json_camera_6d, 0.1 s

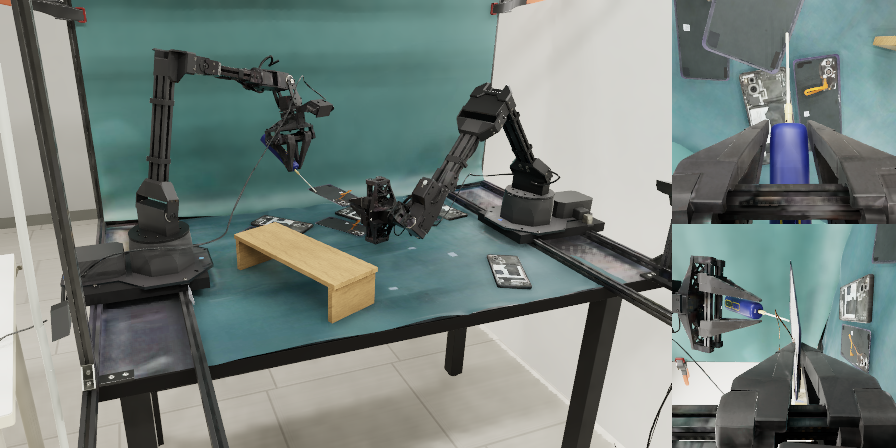R 51 -54 1332, -56 -30 77, 1 93 37, 2. L -106 -149 1410, 13 98 17, -54 22 -81, 27. Camera 553, 1 -93 -36
{"right": {"position": [0.051, -0.054, 1.332], "rotation": [0.828, -0.212, 0.520, 0.008, 0.930, 0.367], "gripper": 0.002}, "left": {"position": [-0.106, -0.149, 1.410], "rotation": [0.828, -0.011, -0.560, -0.545, 0.218, -0.810], "gripper": 0.027}}

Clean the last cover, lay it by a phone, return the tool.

{"right": {"position": [0.050, -0.054, 1.332], "rotation": [0.827, -0.212, 0.521, 0.007, 0.930, 0.367], "gripper": 0.000}, "left": {"position": [-0.118, -0.155, 1.419], "rotation": [0.862, -0.037, -0.505, -0.486, 0.223, -0.845], "gripper": 0.000}}
